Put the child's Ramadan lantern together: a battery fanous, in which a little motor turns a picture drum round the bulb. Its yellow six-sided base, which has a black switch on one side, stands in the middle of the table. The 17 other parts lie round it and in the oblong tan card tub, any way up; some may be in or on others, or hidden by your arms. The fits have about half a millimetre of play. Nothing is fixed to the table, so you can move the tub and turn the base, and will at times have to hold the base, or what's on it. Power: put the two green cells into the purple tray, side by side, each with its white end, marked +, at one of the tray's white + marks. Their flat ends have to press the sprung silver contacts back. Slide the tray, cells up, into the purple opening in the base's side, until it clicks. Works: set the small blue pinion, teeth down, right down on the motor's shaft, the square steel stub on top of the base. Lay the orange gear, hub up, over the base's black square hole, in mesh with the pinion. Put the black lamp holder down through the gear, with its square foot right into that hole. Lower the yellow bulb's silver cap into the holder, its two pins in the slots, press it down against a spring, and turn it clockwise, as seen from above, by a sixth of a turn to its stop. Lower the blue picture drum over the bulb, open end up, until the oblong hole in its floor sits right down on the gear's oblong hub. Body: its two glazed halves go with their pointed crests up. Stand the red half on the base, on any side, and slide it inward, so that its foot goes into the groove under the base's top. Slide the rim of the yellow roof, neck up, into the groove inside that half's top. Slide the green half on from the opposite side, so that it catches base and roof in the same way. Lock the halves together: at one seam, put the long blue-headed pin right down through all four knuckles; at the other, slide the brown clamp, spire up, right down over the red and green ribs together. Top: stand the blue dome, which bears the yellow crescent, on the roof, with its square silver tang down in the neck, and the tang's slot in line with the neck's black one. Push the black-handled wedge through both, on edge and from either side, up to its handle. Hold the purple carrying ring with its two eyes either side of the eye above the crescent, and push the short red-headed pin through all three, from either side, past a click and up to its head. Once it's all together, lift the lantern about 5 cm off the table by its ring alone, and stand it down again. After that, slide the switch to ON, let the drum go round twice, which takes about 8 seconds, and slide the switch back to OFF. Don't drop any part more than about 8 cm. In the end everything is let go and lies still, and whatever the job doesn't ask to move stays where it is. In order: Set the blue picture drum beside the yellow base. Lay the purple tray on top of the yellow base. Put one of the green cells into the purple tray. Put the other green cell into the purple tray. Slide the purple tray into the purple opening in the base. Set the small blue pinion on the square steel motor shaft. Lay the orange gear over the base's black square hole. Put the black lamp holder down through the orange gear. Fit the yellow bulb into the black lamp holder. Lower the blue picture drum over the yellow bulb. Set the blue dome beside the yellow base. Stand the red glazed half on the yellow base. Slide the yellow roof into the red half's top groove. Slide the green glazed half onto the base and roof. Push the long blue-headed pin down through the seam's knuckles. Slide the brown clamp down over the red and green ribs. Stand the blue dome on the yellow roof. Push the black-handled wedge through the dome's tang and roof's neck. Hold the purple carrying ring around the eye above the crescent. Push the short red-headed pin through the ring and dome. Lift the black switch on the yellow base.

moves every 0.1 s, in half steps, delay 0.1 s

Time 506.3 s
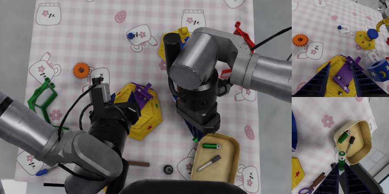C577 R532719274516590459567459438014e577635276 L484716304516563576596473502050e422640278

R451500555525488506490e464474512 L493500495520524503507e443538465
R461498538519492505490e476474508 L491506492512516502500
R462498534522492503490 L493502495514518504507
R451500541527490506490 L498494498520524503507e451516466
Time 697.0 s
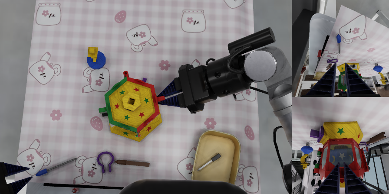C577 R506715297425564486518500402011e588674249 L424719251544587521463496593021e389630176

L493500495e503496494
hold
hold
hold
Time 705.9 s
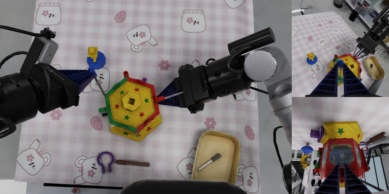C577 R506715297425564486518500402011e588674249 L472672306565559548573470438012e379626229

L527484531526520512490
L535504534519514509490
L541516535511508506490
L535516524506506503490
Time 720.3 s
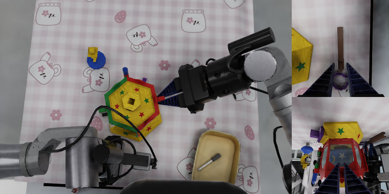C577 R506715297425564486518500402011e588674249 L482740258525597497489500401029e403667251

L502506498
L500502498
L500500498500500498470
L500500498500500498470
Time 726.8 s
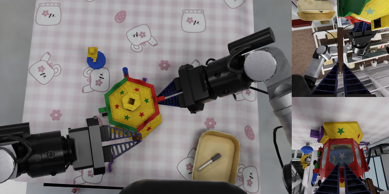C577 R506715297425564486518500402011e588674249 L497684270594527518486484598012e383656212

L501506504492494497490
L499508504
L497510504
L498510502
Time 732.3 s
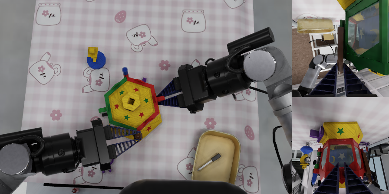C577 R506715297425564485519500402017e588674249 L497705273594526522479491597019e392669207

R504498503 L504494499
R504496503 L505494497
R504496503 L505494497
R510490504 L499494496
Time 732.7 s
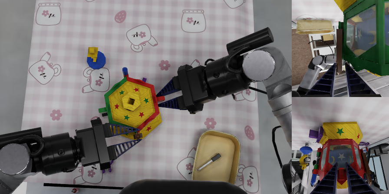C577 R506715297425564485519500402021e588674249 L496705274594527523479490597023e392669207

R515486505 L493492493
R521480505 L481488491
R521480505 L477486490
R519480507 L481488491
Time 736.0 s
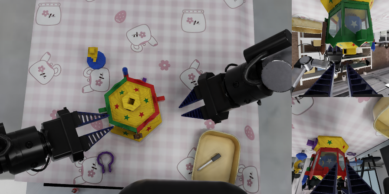C577 R523714289440578485528503404021e599668245 L479695282585540534463498593027e380646208

R542528454510486475505 L479496545487480516510
R535522459507488481500 L484496534490486513505
R533522459507490481500 L482502534490486513511
R544528452510488475500 L477506545485482516510
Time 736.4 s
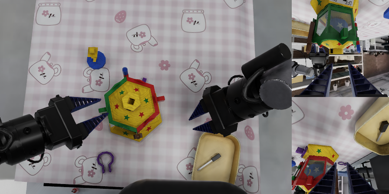C577 R531719281454587486536504407025e604666241 L474694290575552541452502587039e377630220

R533522459507488481500 L482506536490486515505
R533520459507488481505 L473506544488486510511e518440552
R523514473504492486505e517480493 L476504535493490507511e513462530
R506506487e510486502 L484500524497494506505e508480515
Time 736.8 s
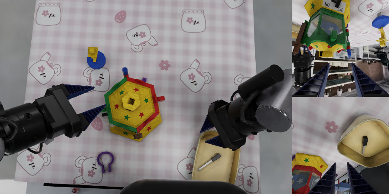C577 R538723274468594488544503410028e608663238 L471695297568560542444506583054e380617231

L495500507
hold
hold
hold
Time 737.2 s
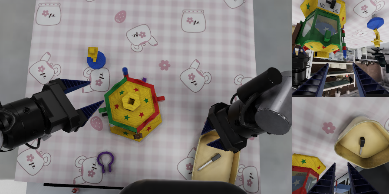C577 R539723273469594488545503410029e609662238 L470696299567561542443505582057e381614233

hold
hold
L494490509497496504500
L489480517495492505500
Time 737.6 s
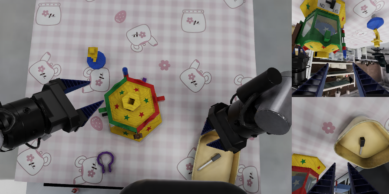C577 R539723273469594487545503410029e609662238 L470695299566562542443506582057e381614234

L480474535491490509500
L485484528492492511500
L493492519500490512500e507482507
L487490528495482517500e507488509
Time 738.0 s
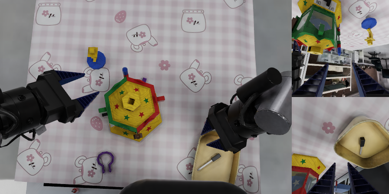C577 R539723273469594487545503410029e609662238 L467692303563566542439508579057e382609234

L479504545488474522510
L469518570485464528510
L473512567493472521506e515508543
L474524563495476517506e515520547
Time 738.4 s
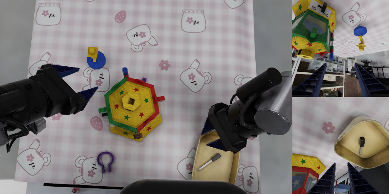C577 R539723273469594487545503410029e609662238 L464694309548576543429506570066e385608240

L479548545492480515506
L482550534490484513500
L487552530492488509500
L489562531493488507500
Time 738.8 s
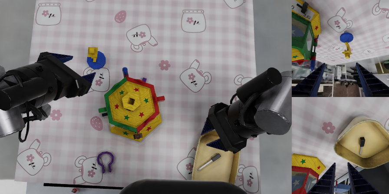C577 R539723273469594487545503410029e609662238 L460703318534583544420501559072e389613250

L492568527492490509500
L493542517497494506500e509536520
L498536514e502540512
L503540519498498500500
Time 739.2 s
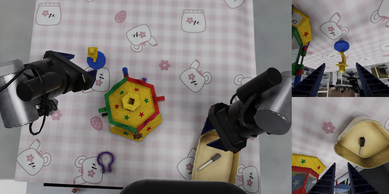C577 R539723273469594487545503410029e609662238 L459714323528586543417500555072e392619257

L506540515498498502500
L504530515
L502526511
L501518508498498500500e502530502
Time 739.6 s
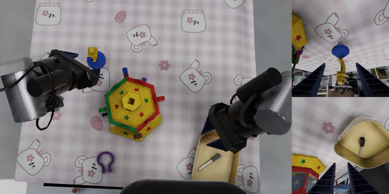C577 R539723273469594487545503410029e609662238 L460721326527586543416499555072e395625261

L501516504e498530500
L503514507
L503512507
L501508506
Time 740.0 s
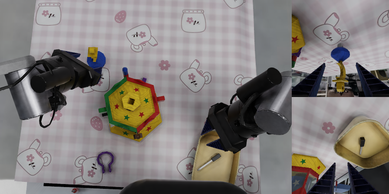C577 R539723273469594487545503410029e609662238 L461723327527587542416500554072e395629261

L501508504
L503510505
L503512505e500520498
L502508502e497518495
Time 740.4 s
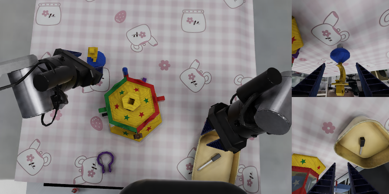C577 R539723273469594487545503410029e609662238 L461725328527587542416500554072e396630262

hold
hold
hold
hold
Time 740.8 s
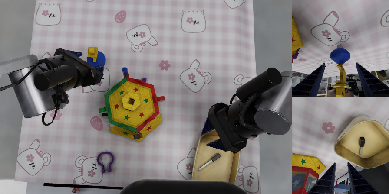C577 R539723273469594487545503410029e609662238 L461726329527587542416500554072e396633262

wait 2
L501508504
L503514507
L507522509
L506526511
L505524509
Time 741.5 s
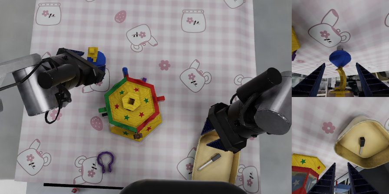C577 R539723273469594487545503410029e609662238 L463729330527587542416500554072e397635263

L501516506
L503514505e502520498
L503514505e502522498
L501510504
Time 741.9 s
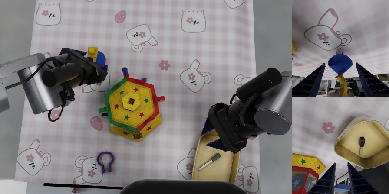C577 R539723273469594487545503410029e609662238 L463732332527587542416500554072e399638264

L501508506
L503508507
L502504502
L500504502
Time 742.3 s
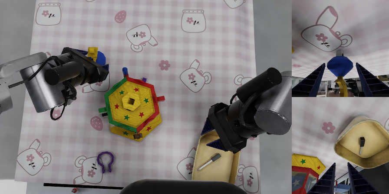C577 R539723273469594487545503410029e609662238 L464734333527587542416500554072e400640264

L502506502
L502506500
L500504498
L498502498500500500460
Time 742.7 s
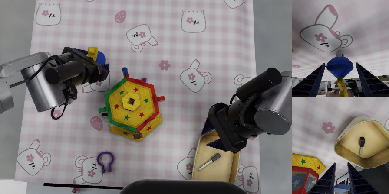C577 R539723273469594487545503410029e609662238 L464735333527587542416500554072e400641265

L498502500500500500460
L500502500500500500460
L500500500500500500460
L500500498500500500460
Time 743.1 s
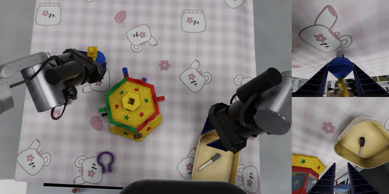C577 R539723273469594487545503410029e609662238 L464735333527587542416500554054e400641265

L500500498500500500460
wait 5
R510506489503498494500 L498492500
R522512477506494489500 L498484500
R535520461507490481500 L497460493
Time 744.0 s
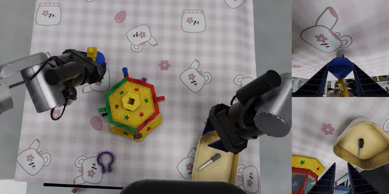C577 R540724272472595489546503411029e610661237 L464734333527587542416500554054e400640264

R542524452508488475500 L494442487
R528516464505490485500 L497454493
R516508474504492490500 L498454486502504500490
R519510481504494488500e511482498 L496442475500506500490
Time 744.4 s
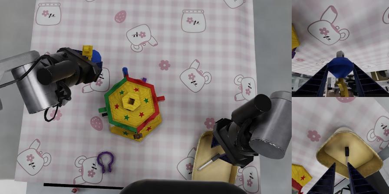C577 R547728264485599492552501414029e612660234 L462726330526587542416500554054e396634262

R516508478502494490500e510482500 L497442479502508498490
R508504491 L507448479502518498490e479474476
R500500498 L516448474500530500490e483474479
L522450477500534498490
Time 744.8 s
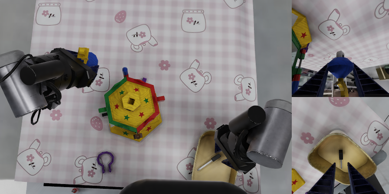C577 R549729261491599493554499416029e613658234 L462715324531587539422500563054e392627258

L525452482502536498490
L525458482502538498490
Re506488501 L523462483500538498490
Re506486503 L521466485500536500490
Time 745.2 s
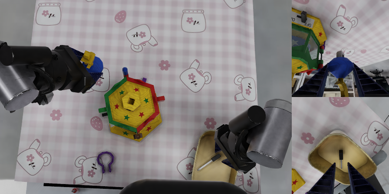C577 R549729262491599493554499416029e613658234 L467707318541587527444501583054e391623256

L523466485502536500490
L527468482502538498490
L525468482500538498490
L525470484500536498490
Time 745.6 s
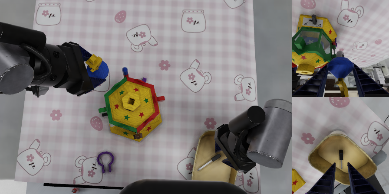C577 R549729262491599493554499416029e614656235 L472701313547587514470501595054e392622257

L525470484502536498490e514518516
L525472482502538498490e515520521
L526476480500538498490
L526476480500538498490
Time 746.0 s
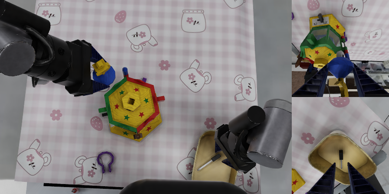C577 R549729262491599493554499416029e614656235 L477696308550587500499500600054e395625261

L527474482500538498490
L525476482500538498490
L525476482500538498490
L526478480500536498490
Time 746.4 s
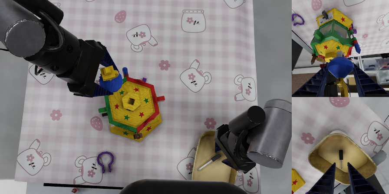C577 R549729262491599493554499416029e614656235 L481692303548587485528501596054e401627267

L527478480500538498490
L526482480500538498490
Re504490501 L527484482500538498490
Re504490501 L523488481500536498490
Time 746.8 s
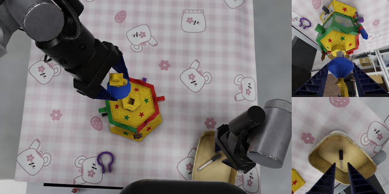C577 R549729262491599493554499416029e614656235 L485689298543586473551501586054e408628272

L521492483500530498490
L516496488500522500490e530510515
L514500490500516500490
L511502494500514498490
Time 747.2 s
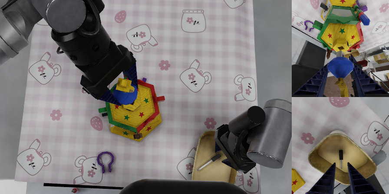C577 R549729262491599493554499416029e614655236 L489688294535586464570501571054e416629277

L507506495500512498490
L507504495500510500490
L504502499
L504504501
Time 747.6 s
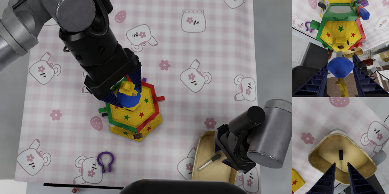C577 R549729262491599493554499416029e614655236 L491689293533586461576501565054e419630278

L502508500
L502508498
L502506498
Le502490500
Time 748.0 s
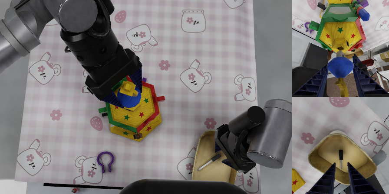C577 R549729262491599493554499416029e614655236 L491690293532586461576501565054e420630278

Le502490500
hold
hold
hold
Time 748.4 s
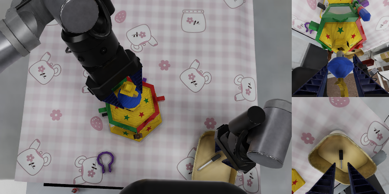C577 R549729262491599493554499416029e614655236 L491690293532586461576501565054e420630278

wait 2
L502504500500502498490
L502510498
L502510498
L500510498
L500510498
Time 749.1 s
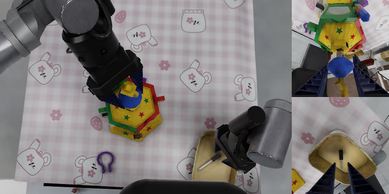C577 R549729262491599493554499416029e614655236 L491691293533586461576500564054e420630278

L500512498
L500510498
L500510498
L500512498
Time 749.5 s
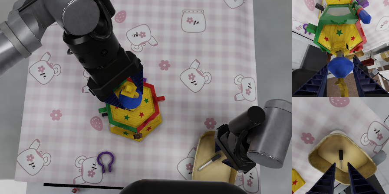C577 R549729262491599493554499416029e614655236 L491693293533586461576500564054e420631278

L500510498
L500506500
hold
hold
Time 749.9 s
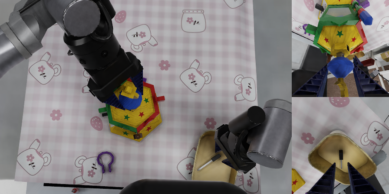C577 R549729262491599493554499416029e614655236 L491694292533586461577500564054e420632278

L500508500
L500514500
L500514500
L500512500
L500510500502500500490
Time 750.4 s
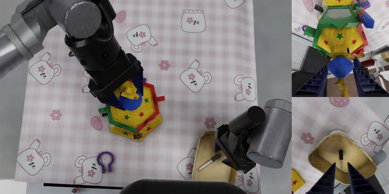C577 R549729262491599493554499416029e614655236 L492696292533586461577500564054e420632278

L500512500
L500510500
L500506500
L500504500
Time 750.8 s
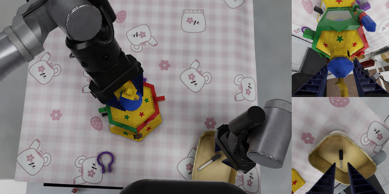C577 R549729262491599493554499416029e614655236 L492698292533586461577500564054e420633278

hold
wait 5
L500500500500500502514
L500500500500500502511
L500500500500500500509
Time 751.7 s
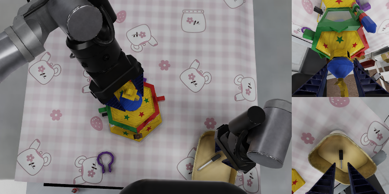C577 R549729262491599493554499416029e614655236 L492698292532586461577500564059e420633278

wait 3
L498494502
L495488503
L490474511
L487460518
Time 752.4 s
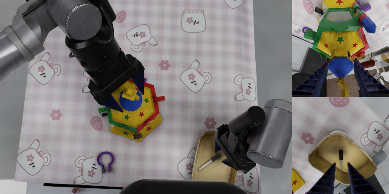C577 R549729262491599493554499416029e614655236 L491698293532586461577500564064e420633278

L489460518
L489464517
L494480509
L499492504
